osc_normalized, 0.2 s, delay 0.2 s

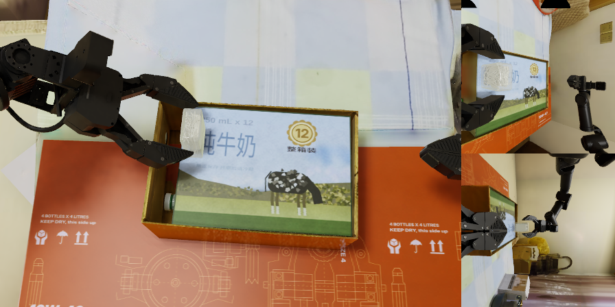R 373 -268 192, 17 99 2, 99 -17 0, 0. L 412 75 176, -6 -81 -59, -100 7 1, 72. Camera 160 -2 845, 31 2 -95, 1 -100 -2

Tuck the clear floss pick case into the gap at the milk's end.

[0.000, 0.000, 0.000, 0.000, 0.000, 0.000, 1.00, -0.003, -0.005, 0.005, 0.220, -0.011, -0.003, -0.33]
